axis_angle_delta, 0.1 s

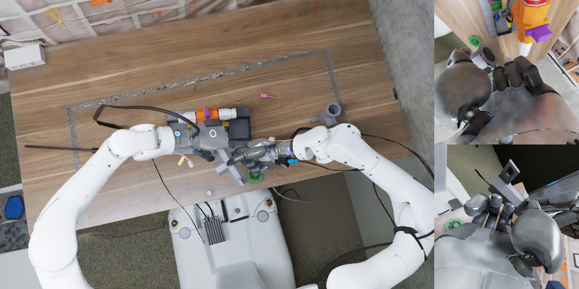R 405 -47 260, -34 94 -10, -16 5 99, 38, tips -52 -135 240, -50 -186 240, -11 -127 172, 11 -127 167, 23 -134 139. L 452 -22 267, 5 -6 -100, 36 -93 7, 54, tips -79 133 220, -78 200 222, -32 148 127, -13 151 125, 2 166 111. Camera 290 20 1384, 16 -3 -99, -21 -98 0

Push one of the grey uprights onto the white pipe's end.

right position: 0.0 0.0 0.0; gripper: 0.0; thumb: 0.0 0.0 0.0
left position: -0.1 0.1 1.7; gripper: 5.6; thumb: 0.0 0.0 0.0; index: 0.0 0.0 0.0; ring: 0.0 0.0 0.0
